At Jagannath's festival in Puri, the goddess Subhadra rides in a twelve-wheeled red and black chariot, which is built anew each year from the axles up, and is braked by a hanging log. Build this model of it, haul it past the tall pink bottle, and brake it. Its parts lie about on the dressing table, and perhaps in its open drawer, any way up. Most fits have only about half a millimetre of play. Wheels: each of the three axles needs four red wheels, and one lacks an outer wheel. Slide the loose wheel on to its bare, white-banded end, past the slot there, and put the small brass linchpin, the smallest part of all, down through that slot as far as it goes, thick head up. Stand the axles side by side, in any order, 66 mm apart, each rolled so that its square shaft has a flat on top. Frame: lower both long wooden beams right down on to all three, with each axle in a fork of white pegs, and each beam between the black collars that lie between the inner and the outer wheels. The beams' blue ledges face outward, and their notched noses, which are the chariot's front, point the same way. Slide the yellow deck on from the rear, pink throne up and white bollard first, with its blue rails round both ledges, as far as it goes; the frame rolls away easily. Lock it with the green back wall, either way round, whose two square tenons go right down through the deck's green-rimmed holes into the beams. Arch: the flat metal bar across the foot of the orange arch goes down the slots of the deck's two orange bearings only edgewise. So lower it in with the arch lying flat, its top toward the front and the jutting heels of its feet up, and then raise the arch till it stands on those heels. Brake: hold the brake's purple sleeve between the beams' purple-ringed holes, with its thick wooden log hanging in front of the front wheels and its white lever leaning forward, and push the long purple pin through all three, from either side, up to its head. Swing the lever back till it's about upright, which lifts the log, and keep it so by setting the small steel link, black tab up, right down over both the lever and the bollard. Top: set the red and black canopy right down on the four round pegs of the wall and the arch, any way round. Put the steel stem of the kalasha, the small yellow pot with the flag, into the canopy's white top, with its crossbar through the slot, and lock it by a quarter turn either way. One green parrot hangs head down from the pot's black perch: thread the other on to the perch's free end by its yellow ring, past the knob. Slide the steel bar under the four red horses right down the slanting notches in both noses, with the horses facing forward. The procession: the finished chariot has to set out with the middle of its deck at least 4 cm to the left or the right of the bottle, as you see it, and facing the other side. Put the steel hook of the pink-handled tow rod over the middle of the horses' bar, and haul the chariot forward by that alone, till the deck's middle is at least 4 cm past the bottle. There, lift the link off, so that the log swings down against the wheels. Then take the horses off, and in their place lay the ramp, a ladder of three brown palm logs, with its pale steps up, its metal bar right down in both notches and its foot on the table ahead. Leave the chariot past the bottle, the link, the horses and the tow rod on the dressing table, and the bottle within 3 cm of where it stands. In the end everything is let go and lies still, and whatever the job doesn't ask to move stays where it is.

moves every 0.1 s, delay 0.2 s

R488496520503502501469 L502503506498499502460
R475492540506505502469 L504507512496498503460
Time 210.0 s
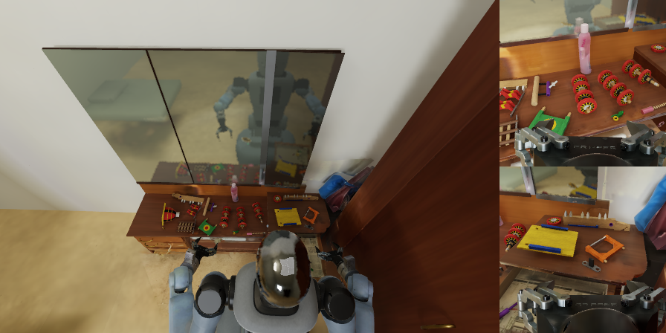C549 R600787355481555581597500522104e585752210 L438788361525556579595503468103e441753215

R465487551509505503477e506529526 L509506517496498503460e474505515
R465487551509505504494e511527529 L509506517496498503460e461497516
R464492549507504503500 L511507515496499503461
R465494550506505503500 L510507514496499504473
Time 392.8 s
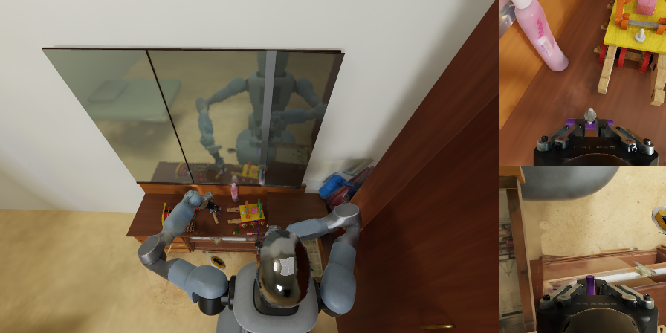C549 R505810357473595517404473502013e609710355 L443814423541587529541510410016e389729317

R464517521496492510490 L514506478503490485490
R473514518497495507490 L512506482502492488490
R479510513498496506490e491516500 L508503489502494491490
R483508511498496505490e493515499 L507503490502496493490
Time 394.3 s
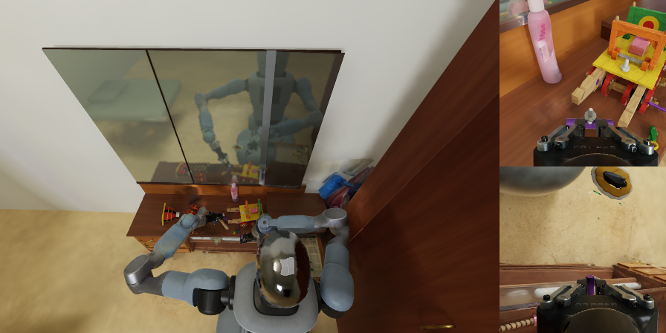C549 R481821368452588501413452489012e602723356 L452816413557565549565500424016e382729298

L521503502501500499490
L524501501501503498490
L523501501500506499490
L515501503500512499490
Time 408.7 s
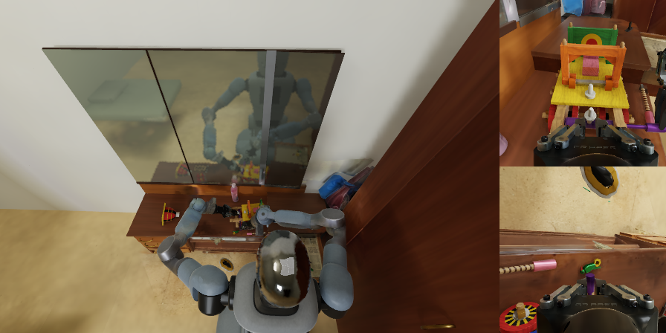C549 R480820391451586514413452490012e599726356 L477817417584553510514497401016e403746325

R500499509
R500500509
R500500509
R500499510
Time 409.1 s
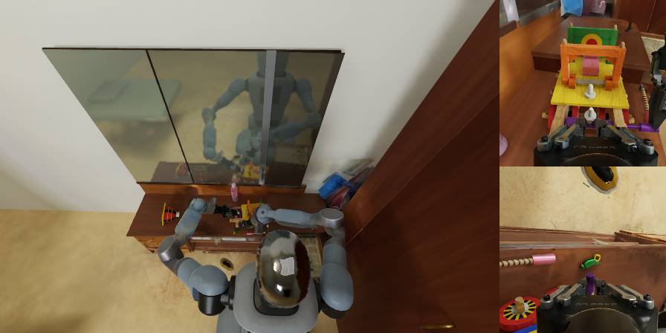C549 R480820394451586513413452490012e598727356 L477817417584553510514497401016e403746325

R500499511
R500500511
R500500511
R500500511e499505499
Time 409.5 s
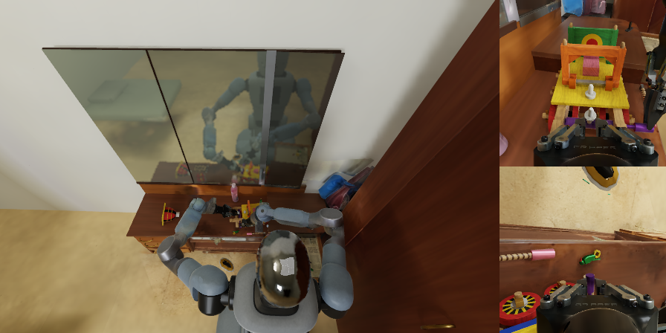C549 R479821396451586513413452490012e597727357 L477817417584553510514497401016e402746325

R500499511e499505499
R500499511
R500500511
R500500510
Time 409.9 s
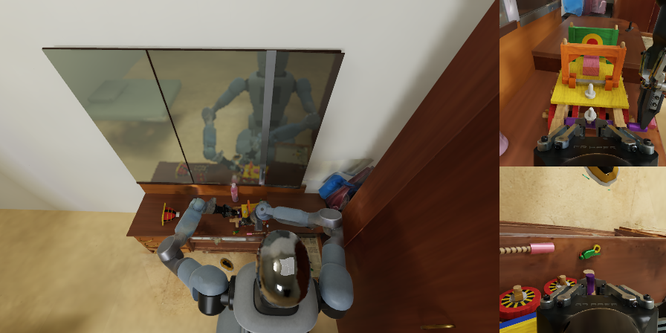C549 R479820398451586513413452490012e596728357 L477817417584554510514497401015e402746325

R501500507
R501500506
R501500505
R501500505
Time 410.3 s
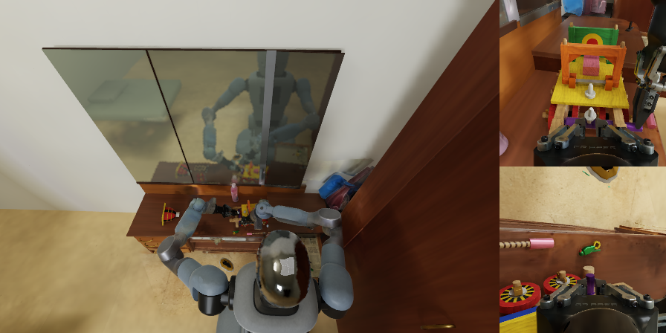C549 R479820400451586513413452490012e595728357 L477817417584554510514497401015e402746325

R501500504
R501500504
R501500504
R501500504
R501499505
R502498506
R502498507
R501498508
R501498507
R501498507
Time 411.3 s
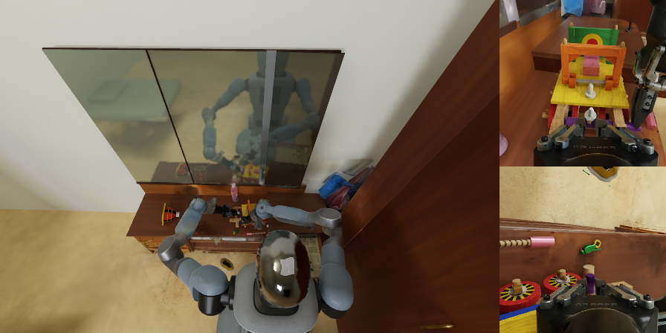C549 R479820400451586513413452490012e595727357 L477817417584553510514497401015e403746325

R501498507
R501498507
R501498506
R501498506
R501498506
R501498506
R500499504
R500500501
R501500501502500500514
R501499501501500500506
hold
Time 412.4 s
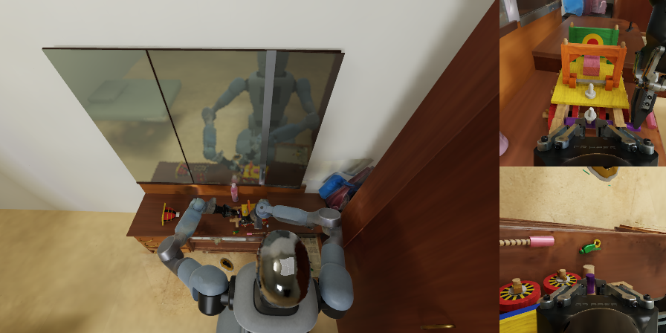C549 R479820401451586514413452490013e595727357 L477817417584554511514497401015e402746325

R499500498
R499501498
R500501498
R504494491
R507488484
R512479481 L500500501500500502490
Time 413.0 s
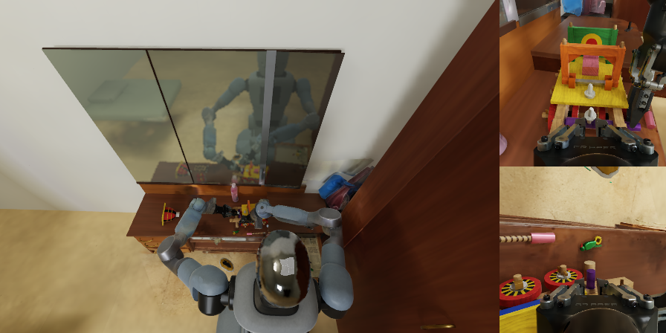C549 R480820401451586515413452490018e596727357 L477817417584554510514497401015e402746325

R515473480 L500500501500500505490
R531476485500493497500 L500500500499500507490
R543483489499487493500e527483491 L499500500499500508490
R555491497498485490500e523482492 L500500500500500508490
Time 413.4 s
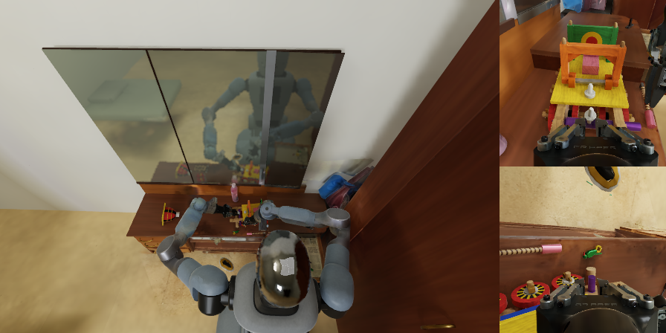C549 R486812395452587513412453488018e604723355 L477818417582557510514497401015e402745326

R556495499498484489500 L500500500500500507490
R558497503499484488500 L499500500499500506490
R559498503499483488500 L499500500499500506490
R547498502499487491500 L499500501500500505490
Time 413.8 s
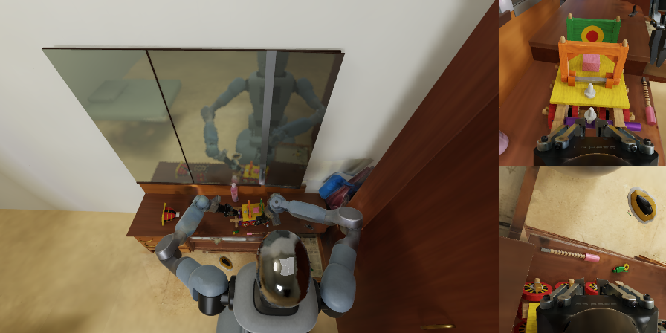C549 R508809392463593501411465469018e612713352 L478818417576564509514497401015e401743326

R540497505500491492500e478422510 L499500500500501503490
R534499502499491492500e470431508
R537499504500491492500 L498500501
R536499503500492493500 L498500501
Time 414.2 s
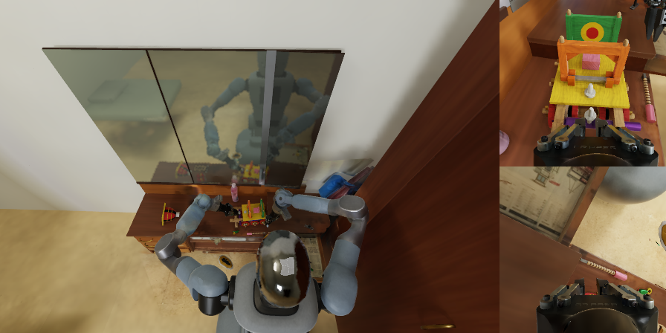C549 R524808392474596493415474454018e609690354 L478817417573568509514498401015e400742327

R534500500499492493500e471462501 L498500501
R532499500499491493500e468466501
R534498503500491492500
R546498502499488490500
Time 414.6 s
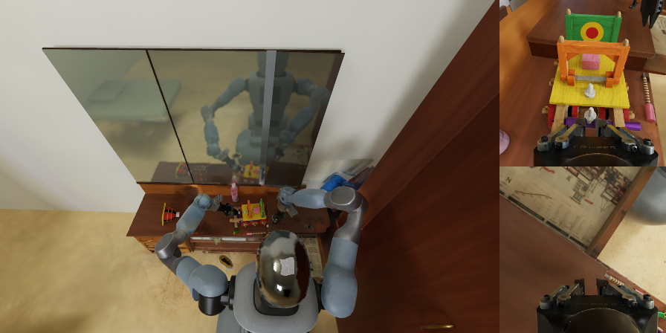C549 R537808393484598489420480444018e598673355 L478817417572569508514498401015e401742327

R555498499497484489500e476479499
R562496502498483488500
R562497503499484488500
R559497500498484488500e485489499
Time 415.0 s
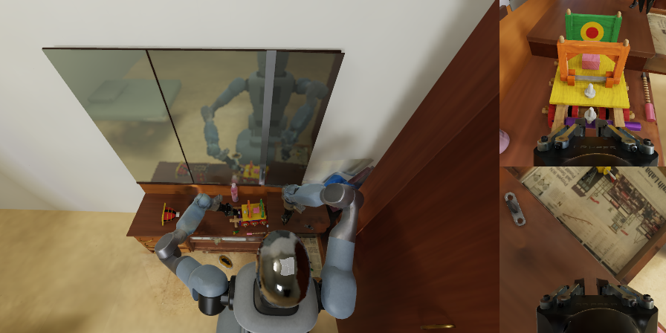C549 R556807393500599486431490428018e589664355 L477817417572569508514498401015e401742327

R558497499497484488500e481489500
R549497500498486490500
R539498500499490493500
R527499498499492495500
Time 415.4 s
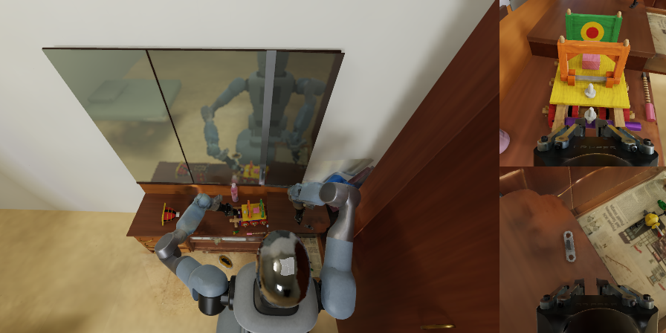C549 R580806394520597486449498414018e585661354 L477817417572569508514498401015e401742327

R521499498499494495500
R514500498499496497500e492499501
R509500498499498498500
R505500498
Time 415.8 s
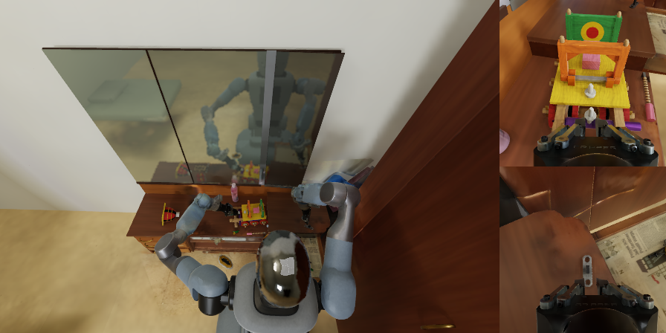C549 R591805395529595488459501409018e584660354 L477817417572569508514498401015e401742327

hold
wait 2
R503508498
R505517497499499500500
R507522496
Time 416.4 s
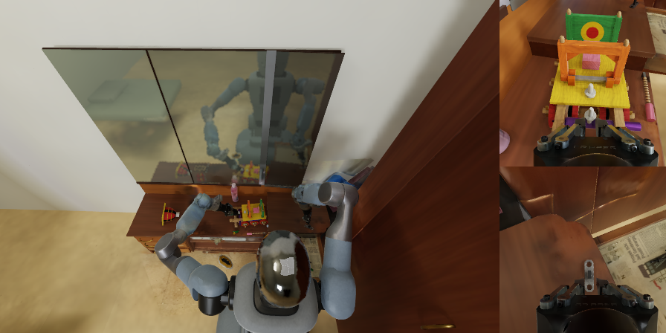C549 R592805395530595488460501409018e582660354 L477817417572569508514498401015e401742327

R507521497499500501500
R505513498
R503506499
R501503501
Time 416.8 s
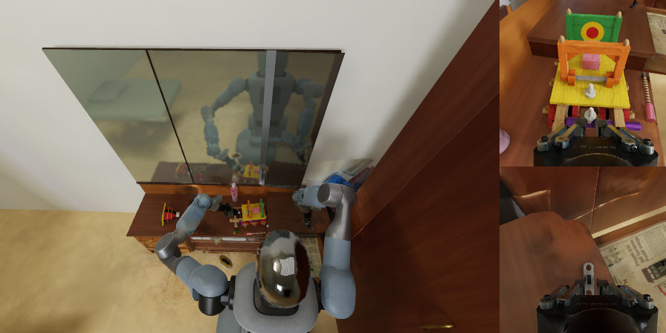C549 R595813393530594486460499408018e583665356 L477817417572569508514498401015e401742327

R501503501500500500482
R500502500500500500482
R500501500500500500490
R500500500500500500495
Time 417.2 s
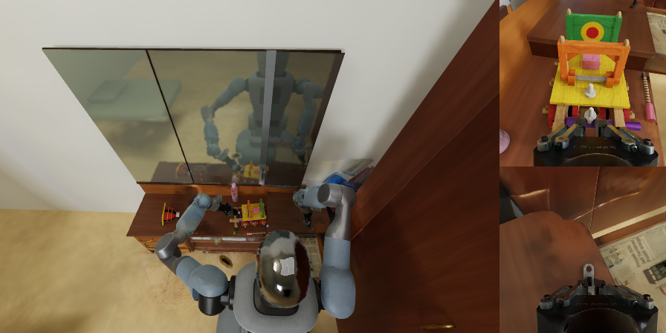C549 R595814393530594486460499408008e584666357 L477817417572569508514498401015e401742327

R500500500500500500495
R500501500500500500495
R500486500
R500470500
R500476502
R501491501
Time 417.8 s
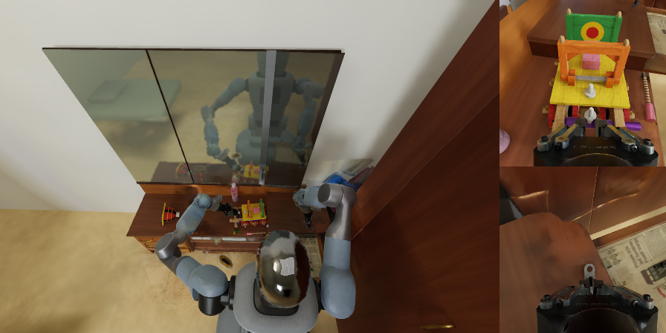C549 R595811393530594486460499408006e584664356 L477817417572569508514498401015e401742327

R501500497
hold
hold
hold
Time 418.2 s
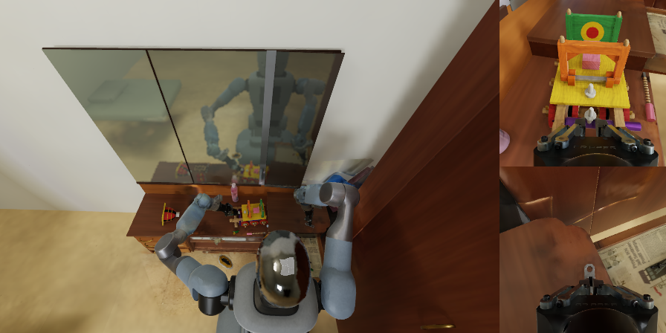C549 R595807393530595487460499408006e584660354 L477817417572569508514498401015e401742327

R477494502501507506495
R454489504502514512495
R443484509503516514495
R444484510503517514495
R443485509503517514495
R445484509503516514495e502491494
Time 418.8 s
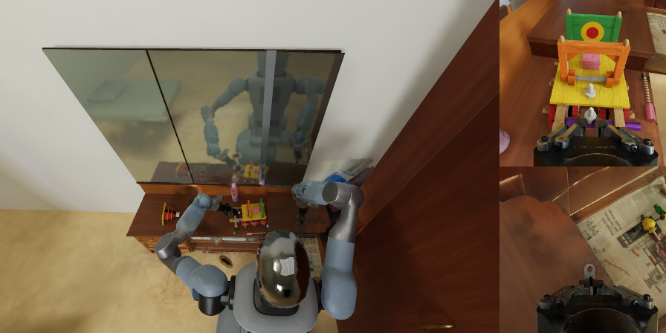C549 R577803394512598484444493418006e587658352 L477817417572569508514498401015e401742327

R444484508503516514495e499491495
R445485508504516513495
R444485506503516514495
R444485505502516515495
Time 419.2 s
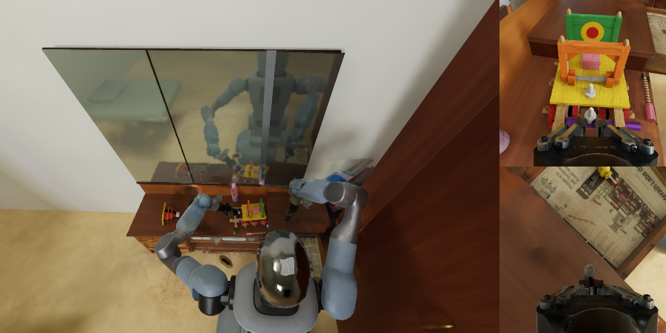C549 R554797397488598488427483434006e588656350 L477817417572569508514498401015e401742327

R445485506502516514495
R444485506502517513495
R444486506502518513495
R444487505501518513495e513509501
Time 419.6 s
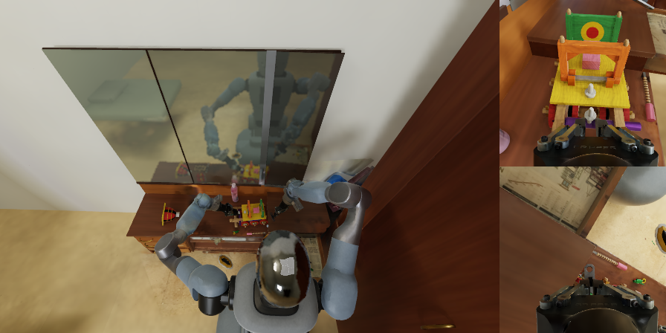C549 R531791399466594496418468453006e591655349 L477817417572569508514498401015e401742327

R446489505499520513495e516515504
R446490506498521513495
R450493505497521511495
R453494505495521510495e504521510
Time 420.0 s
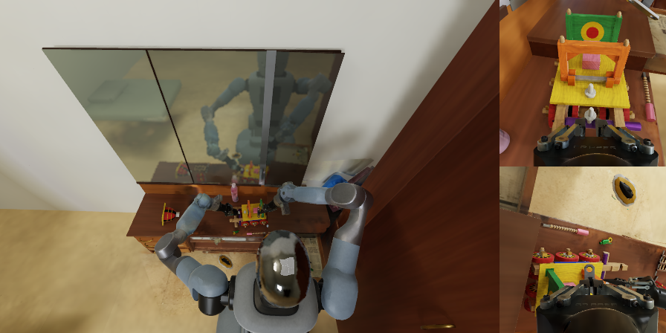C549 R509785402450586510415452478006e594658350 L477817417572569508514498401015e401742327

R460498506493522508495e507527512
R463499507492523508495
R470502508490522506495
R475504508489521504495
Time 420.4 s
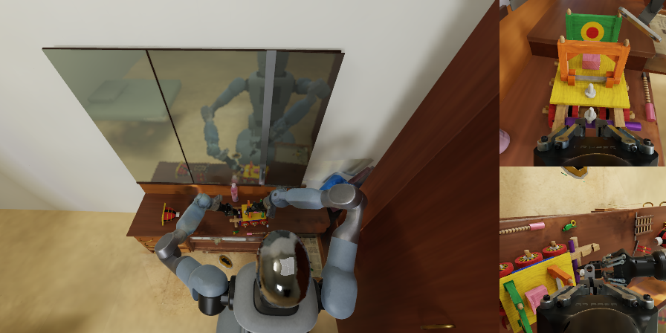C549 R492784405444580521420441510006e593665354 L477817417572569508514498401015e401742327

R483506512488521503495e500530511
R486508510486520503495e503534511
R492511511484521503495
R495511512484519501495
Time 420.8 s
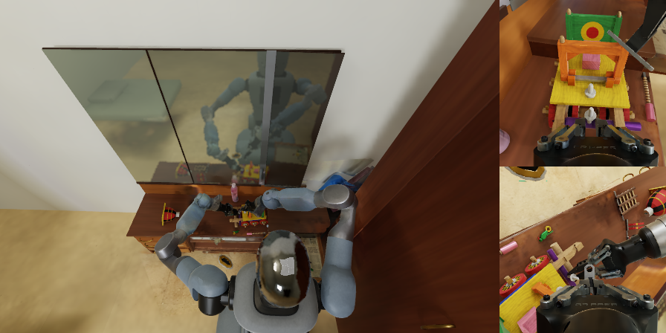C549 R483786408447581524431442543006e590674358 L477817417572569508514498401015e401742327

R498512513484518500495
R501513514483519500495e497531507
R502513513483519500495e498534506
R501513512482519501495
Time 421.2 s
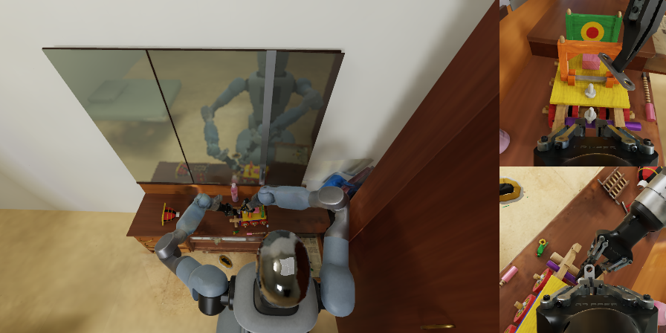C549 R481791411452586517447456573006e588683362 L477817417572569508514498401015e401742327

R501513513483519501495
R501513513483519500495
R502511511486515500495e491524503
R501508510489512500495e493522502
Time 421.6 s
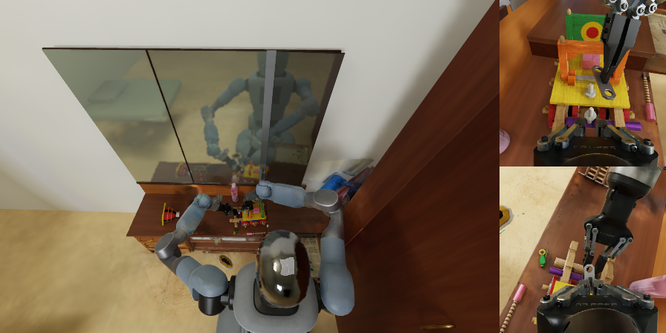C549 R482797414456589506470478593006e585694364 L477817417572569508514498401015e401742327

R501507507492510500495
R500505505494508500495
R500503503495505500495
R500501503497503500495
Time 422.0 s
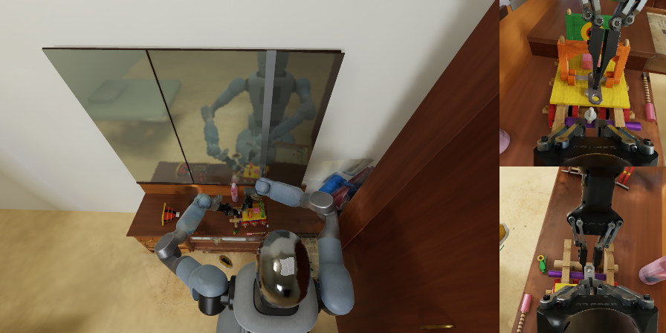C549 R482801417457590500485492599006e581701365 L477817417572569508514498401015e401742327

R500500502
hold
hold
hold
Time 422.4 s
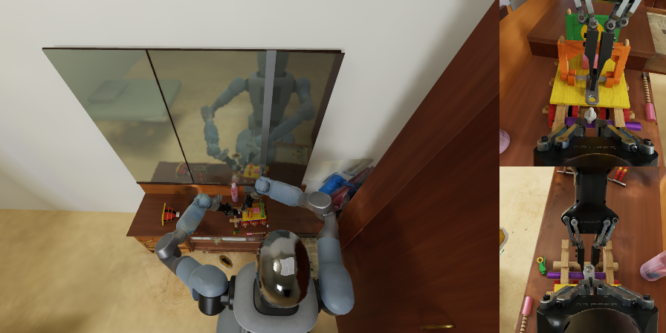C549 R482801418457590499489496599006e580702365 L477817417572569508514498401015e401742327

R499501500
R499502500500499500495
R498502499
R498502500501499500495
R499504500
R500506500501499499495
R500506500
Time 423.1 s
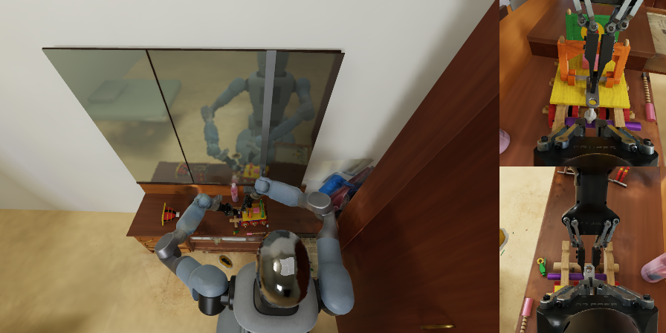C549 R481802418457590499488496599006e579703365 L477817417572569508514498401015e401742327

R499506500
R500506501501500499495
R500506501
R500506500500500498495
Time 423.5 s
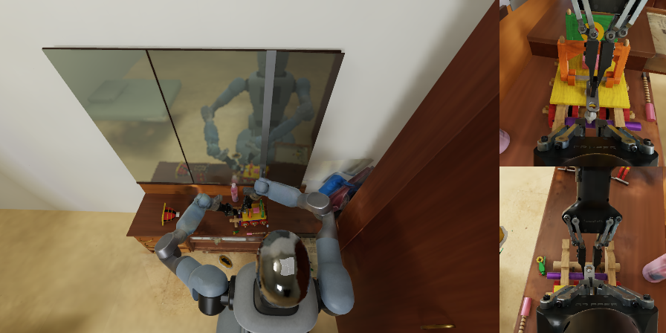C549 R481804417458591499487495599006e578704365 L477817417572569508514498401015e401742327

R500507500
R500507500500500498495
R500507500
R500507499500500498495
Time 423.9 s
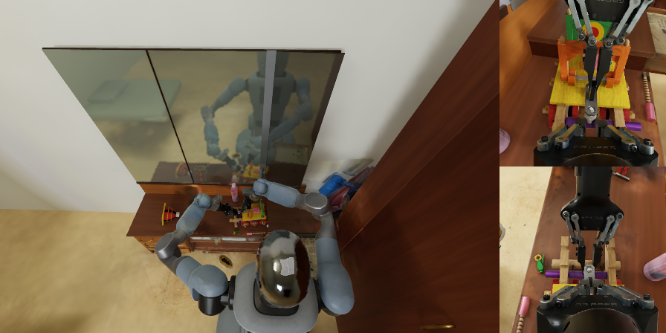C549 R481806418459591499487495599006e577704365 L477818417572569508514498401015e401742327

R500507499
R500504500e499506500
R501503500
R500500500
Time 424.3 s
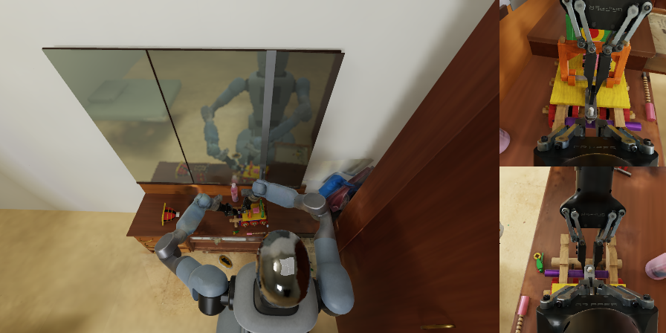C549 R481808418461592499487495599006e575705365 L477818417572569508514498401015e401742327

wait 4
R500500500
R500500500500500500514
R500500500500500500513
R500500500500500500511
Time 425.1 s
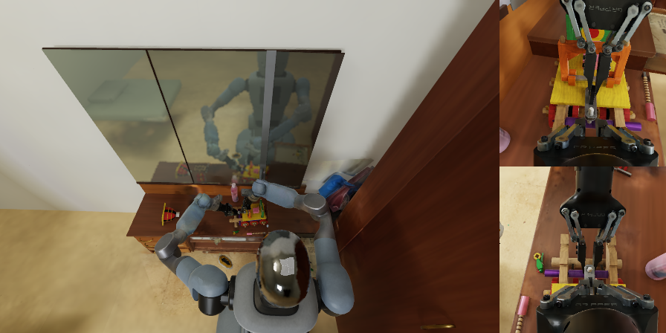C549 R481808418461592499487495599006e576706365 L477818417572569508514498401015e401742327

hold
hold
hold
hold
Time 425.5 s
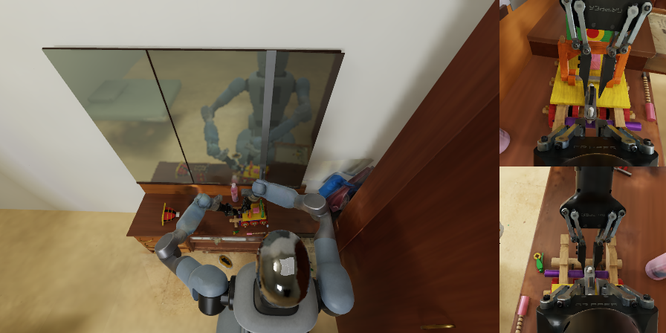C549 R481808418461592499487495599017e576705365 L477818417572569508514498401015e401742327

R500489500 L500500500500500500514
R500478500 L500500500500500500512
R499461501 L500500500500500500510
R499453501
R509457493500500498500
R521465485499501495500
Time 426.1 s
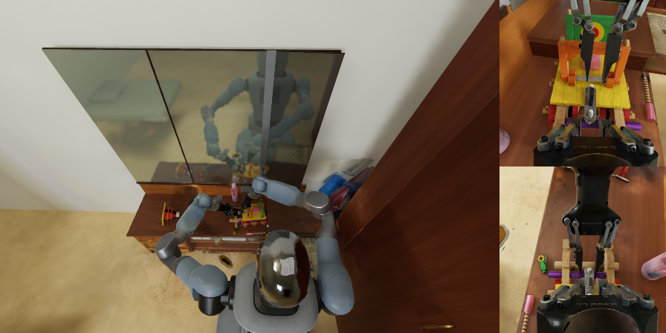C549 R481799417462592499488496599017e578700365 L477817417572569508514498401026e401742327

R534482473497502492500 L493494499
R541495466496502490500 L487488498
R546503461496502488500 L479481499
R546501461496503488500 L476478499
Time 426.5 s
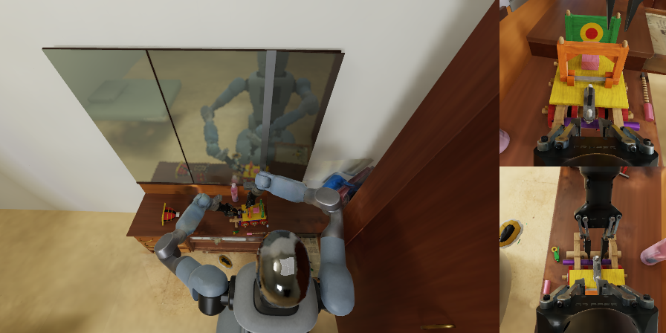C549 R492787411470595498491499600017e585688363 L476816416572569508513497401026e400741326

R547500464497502488500e499443485 L465482501500499508524
R551502467497502488500 L456488502499499515524
R549506465497502489500 L451492503498501519517
R548508464496503489500e496464485 L448497503498501522500
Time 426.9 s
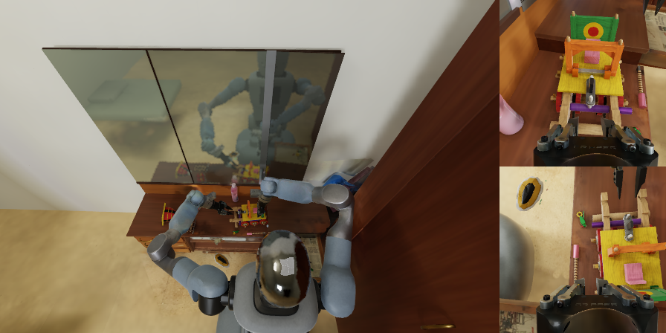C549 R511788396485599493496506600017e589673358 L464809416567574508515498401039e395735324

R548510464496503490500e496469486 L446498505498500524500
R547512466497502491500 L446498504497500524500
R546516464497503493500 L448499504497500523500
R544519463497503494500e508490492 L447501505498500523500
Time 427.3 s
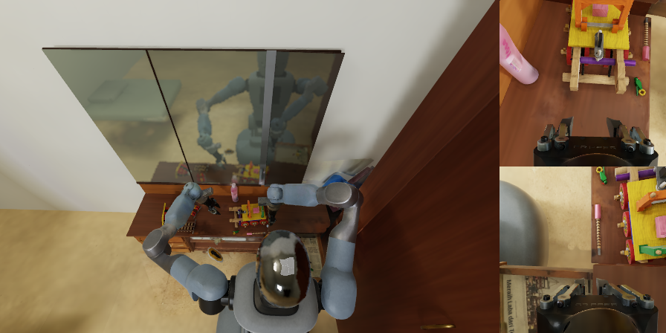C549 R530791383499599489501511599017e589660353 L442808417540592504514498401050e393727327

R544521464497502494500e507493493 L446504504498500524500
R543523465497502495500 L446506504497500524500
R540526465497503497500 L446509503497500523500
R539529464497503498500e509505499 L445510503497500523500e510488516
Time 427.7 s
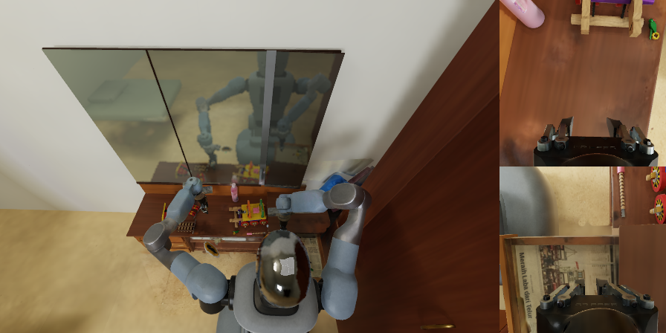C549 R548799370508599485506514599017e593657350 L420809418507600501514500401050e394721331

R539530464496503498500e504504501 L445512502496500524500e512489517
R541529465497502497500 L444513503497500525500
R532524473498502498500 L445514502497499524500
R524519475497502499500e497504504 L444515501497499523500
